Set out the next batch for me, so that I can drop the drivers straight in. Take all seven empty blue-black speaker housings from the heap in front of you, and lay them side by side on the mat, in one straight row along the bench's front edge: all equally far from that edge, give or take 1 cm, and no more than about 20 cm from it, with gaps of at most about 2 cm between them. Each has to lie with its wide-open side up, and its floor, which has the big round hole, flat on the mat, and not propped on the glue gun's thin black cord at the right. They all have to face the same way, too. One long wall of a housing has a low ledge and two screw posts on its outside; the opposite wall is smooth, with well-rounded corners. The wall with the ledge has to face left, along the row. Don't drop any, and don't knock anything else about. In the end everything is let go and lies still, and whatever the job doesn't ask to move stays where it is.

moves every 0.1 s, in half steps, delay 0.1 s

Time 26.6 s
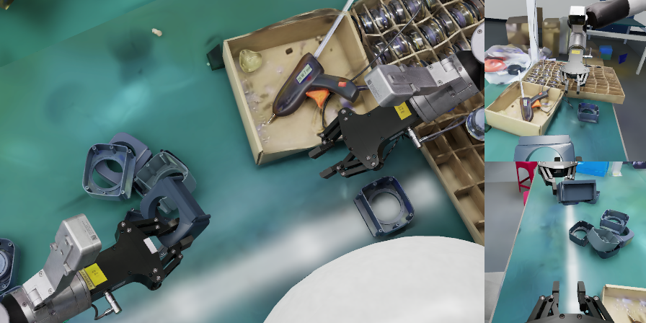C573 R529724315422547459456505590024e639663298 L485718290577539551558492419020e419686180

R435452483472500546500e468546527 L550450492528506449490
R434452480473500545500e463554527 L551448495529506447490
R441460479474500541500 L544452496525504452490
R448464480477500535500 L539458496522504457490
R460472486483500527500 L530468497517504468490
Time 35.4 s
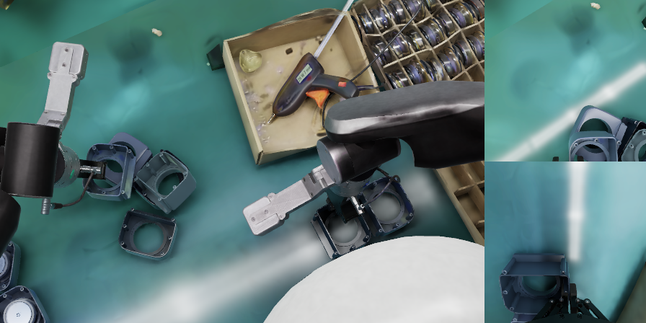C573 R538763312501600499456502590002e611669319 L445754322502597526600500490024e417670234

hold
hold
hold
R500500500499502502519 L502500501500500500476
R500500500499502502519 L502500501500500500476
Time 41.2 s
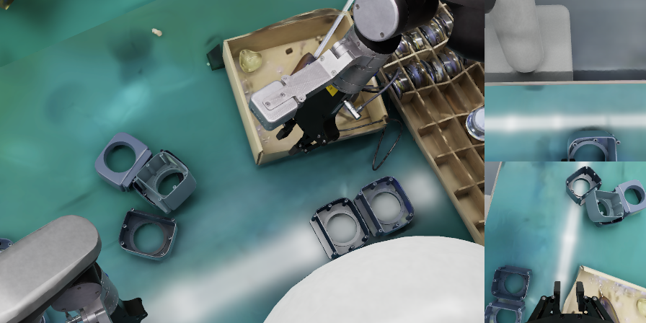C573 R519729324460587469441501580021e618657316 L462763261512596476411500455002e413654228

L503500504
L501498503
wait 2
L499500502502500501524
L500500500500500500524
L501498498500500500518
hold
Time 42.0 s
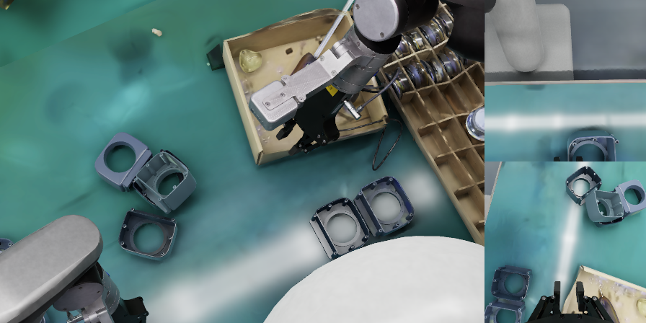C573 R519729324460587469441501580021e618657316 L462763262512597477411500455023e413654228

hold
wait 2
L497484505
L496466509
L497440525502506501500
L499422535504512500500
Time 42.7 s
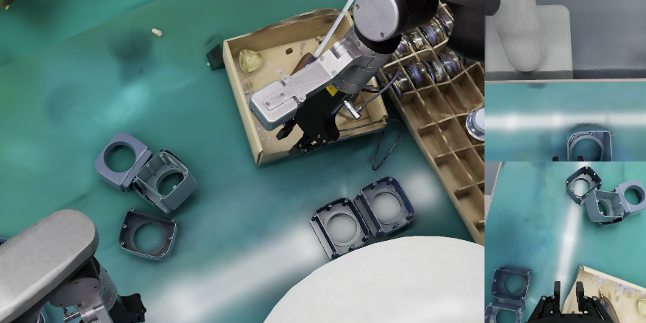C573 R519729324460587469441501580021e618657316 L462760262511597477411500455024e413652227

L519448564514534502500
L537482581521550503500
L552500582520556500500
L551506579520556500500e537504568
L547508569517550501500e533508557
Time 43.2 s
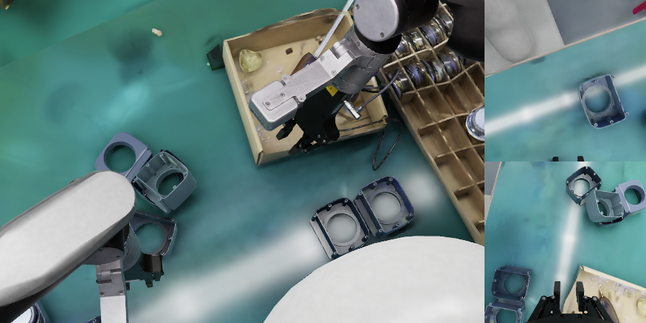C573 R519729324460587469441501580021e618657316 L467750279503599487401502486024e418647237

Re498488499 L542506562514544502500
Re498486499 L534506545511534501500
L527504532507524499500
L516504514503512499500
L508502502
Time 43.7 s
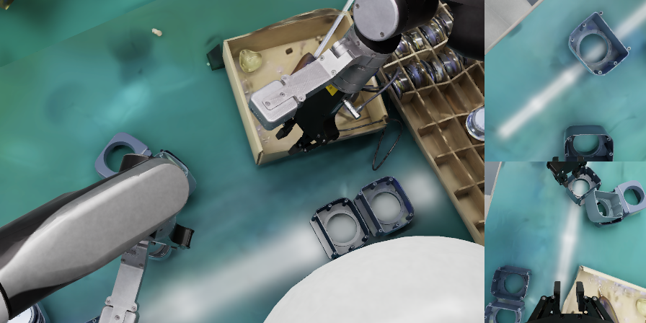C573 R519729325460587470441501580021e618655316 L476751294499600500403499523024e425650247

hold
hold
hold
hold
hold
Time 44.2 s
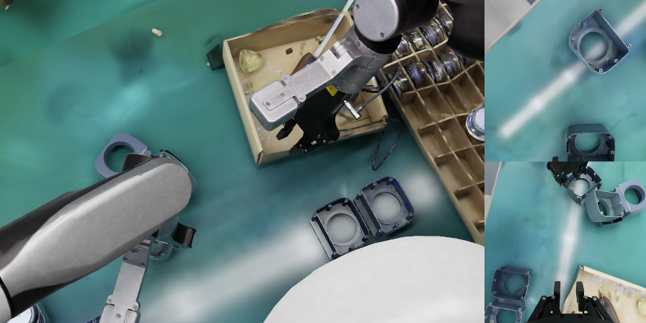C573 R519729324461587470441501580021e618655316 L476751294499600500403499524024e425650248

L503516499
L502530501
L500538500
L499540497
L499534497
L499526497
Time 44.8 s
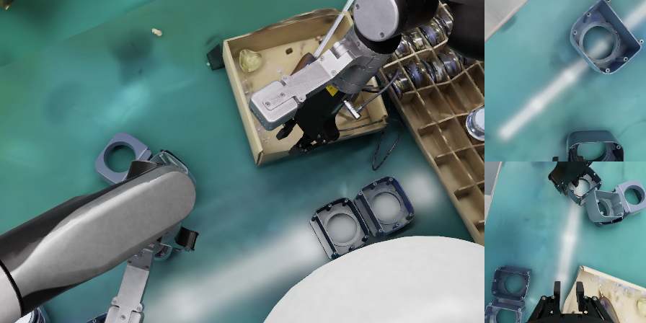C573 R519729324460587469441501580021e618655316 L477758294500600500403500524024e426655249

L498518499
L498514499
L500512500
L500512500
L498510499
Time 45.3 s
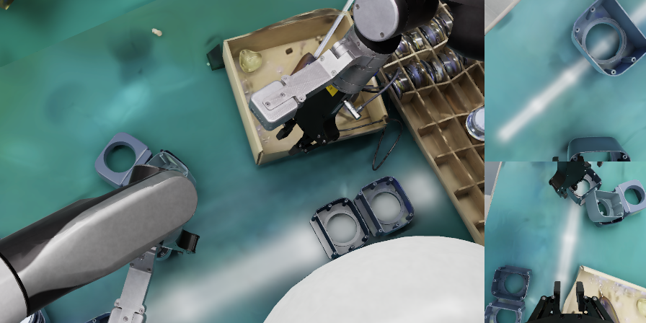C573 R519729324460587469441501580021e618655316 L477762294500600500403500524024e426658249

L498508499
L498506499
hold
hold
hold
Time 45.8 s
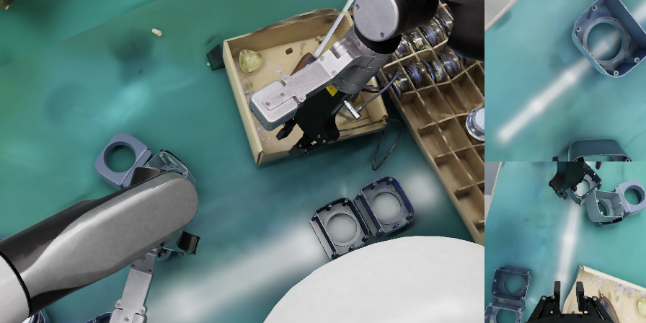C573 R519729324460587469441501580021e617655316 L477763294500600500403500524024e426659250

R491504500501504498517 L497502501502500501476
R481506502501510498517 L499500502502500501476
R470512503500518496510 L501500498500500500487
R462516502501524494500
R458518500501522494500 L498480495
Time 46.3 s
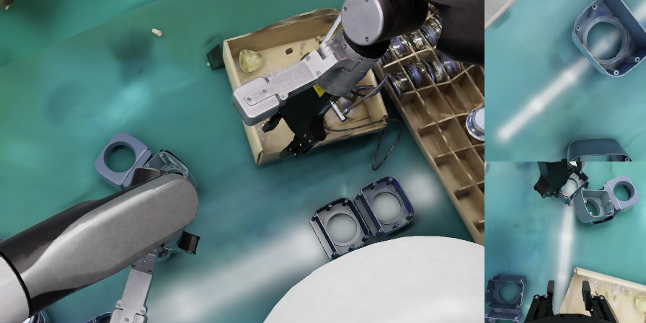C573 R514730326459588475450502587037e614655318 L477764294500600500403500524002e426658249

R458518500498522495500 L496462489
R457518502498524495500 L493432486502492501499
R459520503499524493500 L494410480502484501499
R458520500499524493500 L492434485503462499499
R457518502499524493500 L489466490504442500499
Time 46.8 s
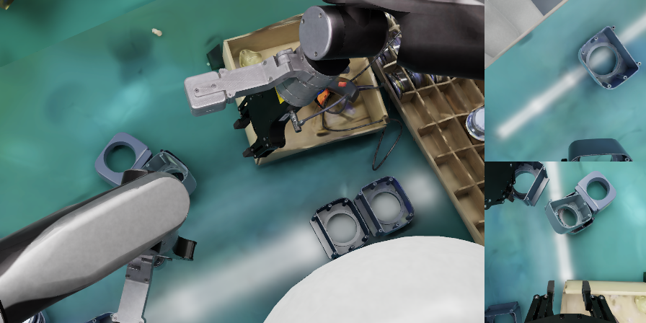C573 R503735328459590484472504596037e605659321 L477750289500600499401500513002e423650245

R458518500499522493500 L486490487501438503499
R456520499501522494500 L491500487499438502499
R456520499500524496500 L491504487500438500499
R456520499498524495500 L492506485500438500499
R458520500496524494500 L493504486500438500499e497488492
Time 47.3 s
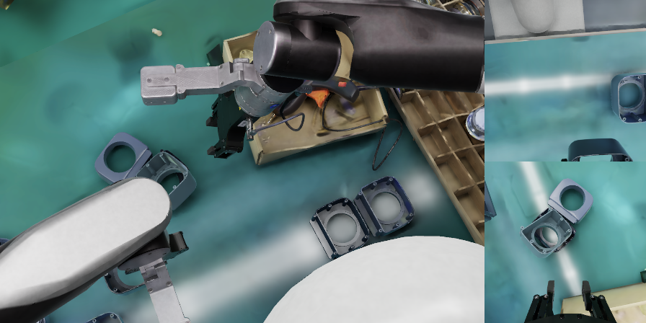C573 R491739330462592495495504600037e594666324 L474749286500600500410500455002e420648240

R457520498498524495500e446518503 L495504487500438500499e500486496
R457520498499524493500e444508502 L489502490501438503499
R456516504502522492500 L493504488500438500499
R454516503500522496500 L495506487501438498499
R456520499498524495500 L497506488501438498499
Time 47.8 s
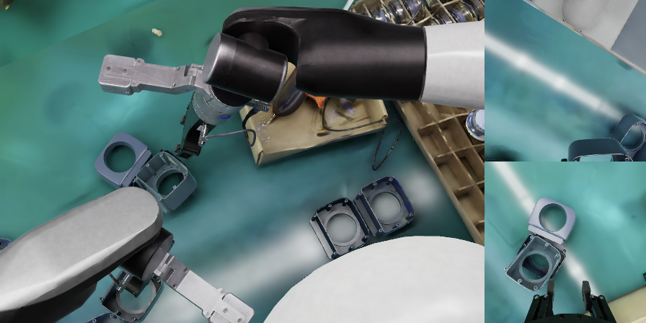C573 R481743331466594502517504599037e582671324 L472750283499600500447499416002e419649238

R456520499499524493500e438484495 L497504488500438500499e493512490
R453518500500522496500e434470495 L497504488500438500499e493516488
R456510513503524493500 L494504489500438500499
R458514509502524492500 L495506487501438498499
R459514503500520496500 L497504488501444498499
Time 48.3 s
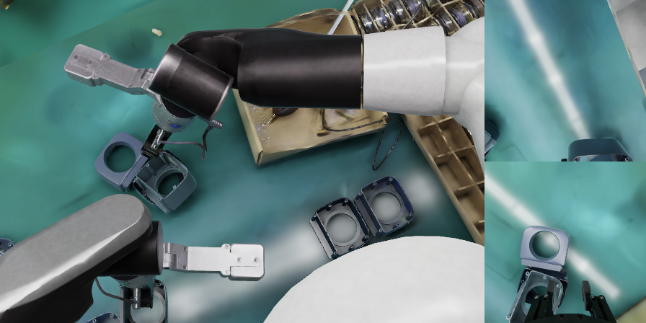C573 R469748333474596509542502591037e565670322 L471751279499600500510500400002e416654234

R464514501500518496500 L499504488499450497499
R473514501500514496500e458498485 L500504491501462498499
R479510497501510498500 L501504494500472500499
R490502502 L492498503500488504499e506460516
L492496507
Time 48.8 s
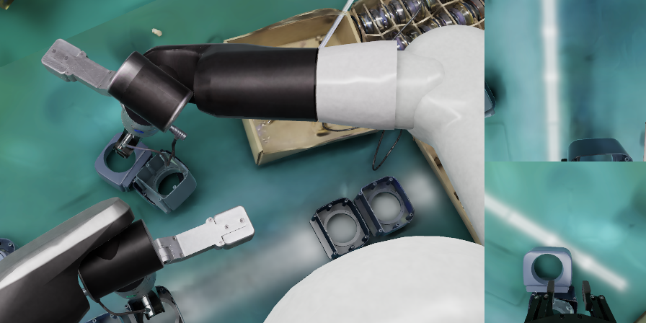C573 R462750334478597513553501585037e554670318 L471753276501600499545498411002e415658231

hold
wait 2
R496516503 L498508499
R494530504 L498520499
R493540501 L496530498501502498499
R492540503 L498532499e506492511
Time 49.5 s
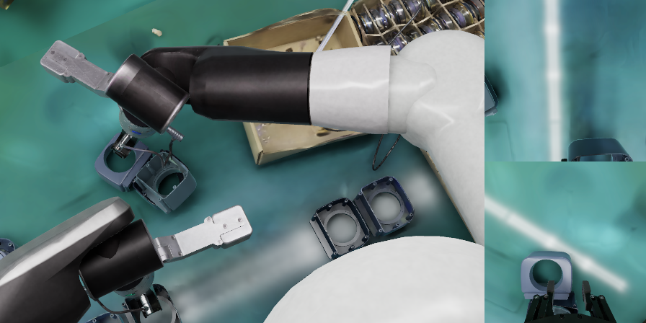C573 R461754335478597514554500584037e552672317 L470755277500600500544500410002e415657232

R495534502 L497528496e508486517
R496526500 L495522502
R496518498 L497518501
R496514498 L500514500
R498512499 L502512501e508484515
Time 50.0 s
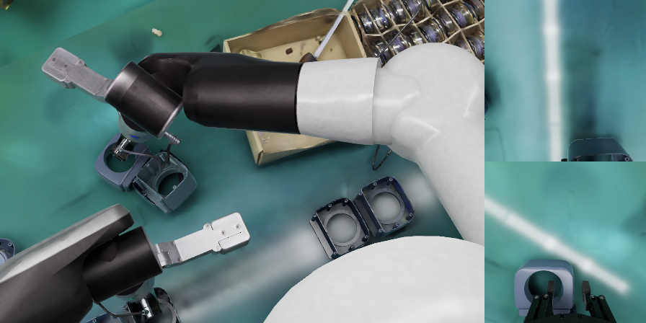C573 R460760335478597514554500584037e549675315 L469761276501600500544499410002e416656234

R498512499 L501510503e511478518
R498510499 L496506505
R498508499 L496506503
R498506499 L499504502
R500504500 Le506490507
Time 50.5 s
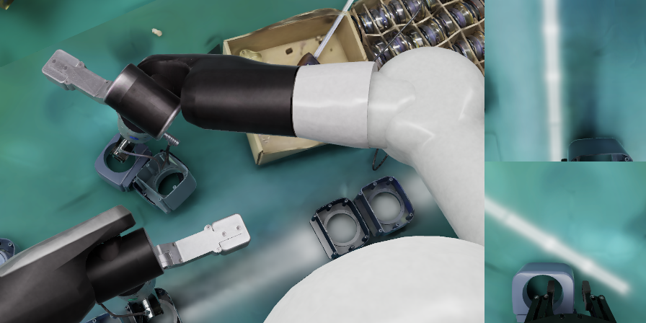C573 R459762336478597514554500584037e549676314 L470763276501600500544499410002e418654237

Le504490506
L496500503
hold
hold
hold
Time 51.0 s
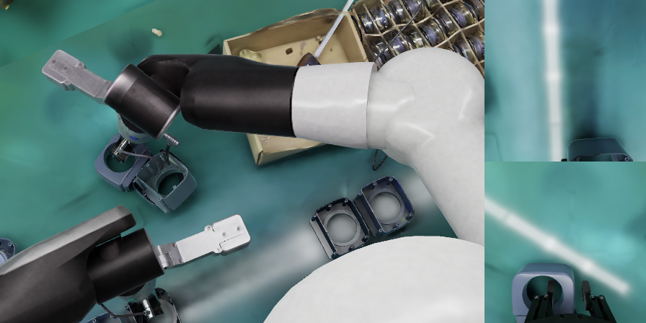C573 R459763336478597513554500584037e548676314 L470763277500600500544500410002e418653238

hold
hold
R500500500500500500462 L500500500500500500524
R500500500500500500462 L500500500500500500524
R500500500500500500476 L500500500500500500518
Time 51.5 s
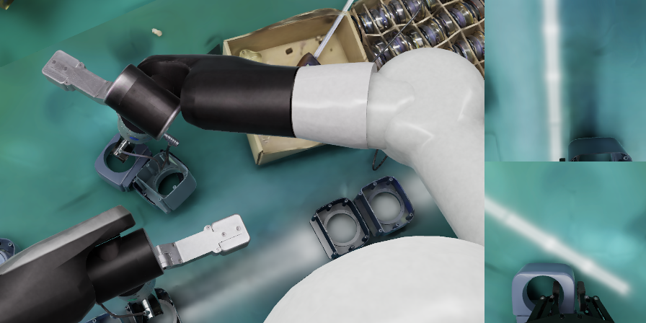C573 R459763336478597513554501584022e548676314 L469763276500600500544500410014e418653238

R500500500500500500481
R500500500500500500481
R500500500500500500481
hold
L500482500
L500466500
R496482503 L499438502500498496500
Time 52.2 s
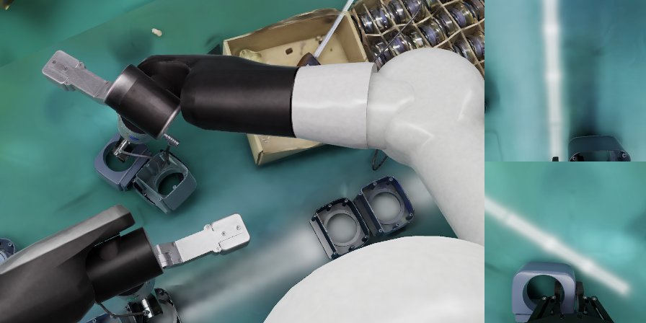C573 R459763336478597513554501584020e548676314 L469762276500600500544500410025e418652237

R495464506 L500418504501496494500e497432474
R490430513498500504490 L496410518504488478500e486434440
R486410516497500507490 L491412524505482460500
R493404506490498531490 L482422529506474454500
R501410487482494549490 L485430528504472453500
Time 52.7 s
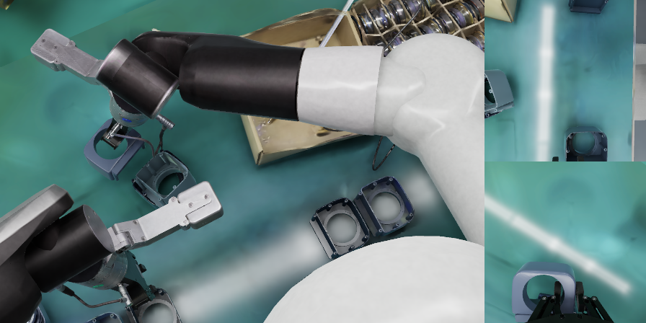C573 R457749336472596510553507585020e552671316 L470741279523597501551489415025e414641223

R522430486477494553490 L485434526503472451500
R522444477476494555490 L486436529505474452500e485534429
R526454472475496553490 L486436529505474452500e489538439
R526454472475496553490 L491436524504474449500
R524454472475494553490 L488436525503474451500
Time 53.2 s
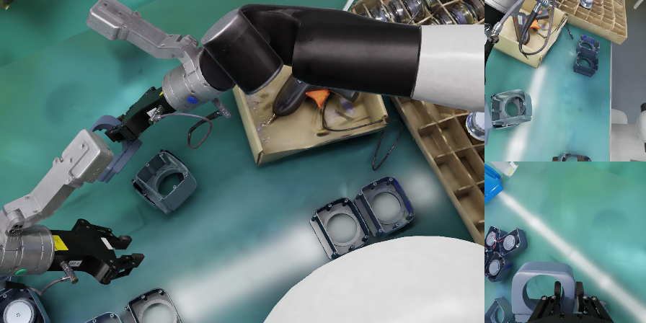C573 R459731329429570489533547582020e583675323 L468723286562577514559466427025e410646205

R525456474475494553490 L486438525503474451500
R523456473475496554490e567554470 L486438525503476451500
R524458472475496553490e553560467 L487440523503476451500
R523460469475494553490 L487438523503476451500
R521458470475494553490 L487440523501476450500
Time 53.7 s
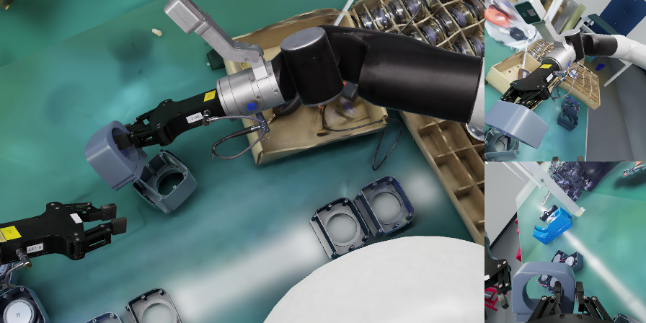C573 R464716321406521473496572570020e600687317 L466706293585541533552441438025e409651197

R518466475476496546490 L489446519501478456500
R515470476479496541490 L491454515502480463500e501524478
R509476480485496533490 L495464511503486470500
R506482487489496524490 L497476507501490478500
R501490494492498512490 L499488502501496489500
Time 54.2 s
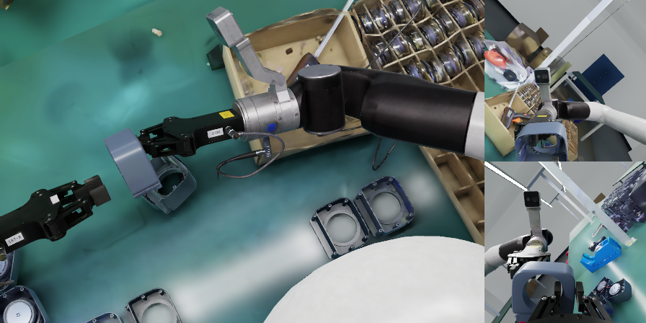C573 R468707315407482468466575557020e602696312 L464693298587511549540427445025e409656193

R498496499e499514493
R497496501e501510494
R498498499
hold
hold
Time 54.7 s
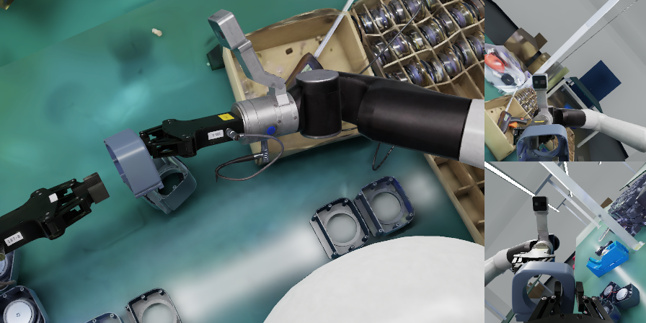C573 R468706315408476468462575554020e601699311 L464692299586507550538425445025e409656193

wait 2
L514500509496500498500
L529500518494498499500
L541502521
L541502521
L533502520
L528502515
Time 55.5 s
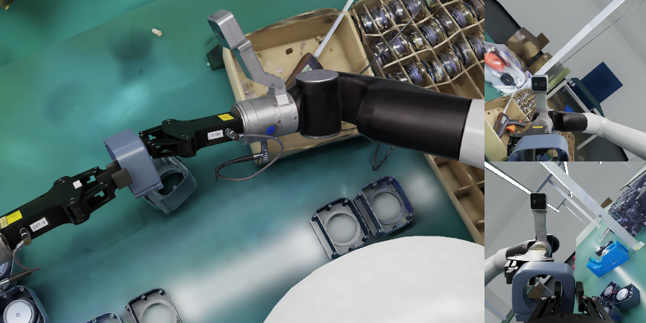C573 R468706315408476468462575554020e601699311 L471692303586508551538424448025e409656197

L519502511
L513502506
L505502503
L504502502
hold
